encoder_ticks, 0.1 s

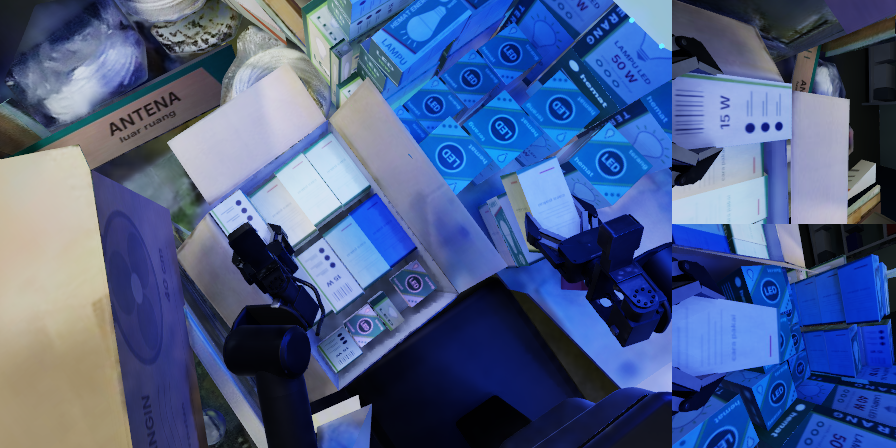R joints -1 -77 56 -159 -66 -7 -86, 282 -216 259, 80 -15 -58, -21 -98 -4, 69. L joints -18 29 -22 -99 65 52 46, 526 220 87, 64 4 -77, 6 -100 0, 67. Camera 386 133 1175, 8 -5 -100, -55 -83 0
2033,1175,2680,241,1295,1971,1065,69,1842,2376,1802,923,2785,2640,2570,67

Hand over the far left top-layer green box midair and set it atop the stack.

2069,1153,2707,258,1304,1968,1098,64,1842,2376,1802,923,2785,2640,2570,64
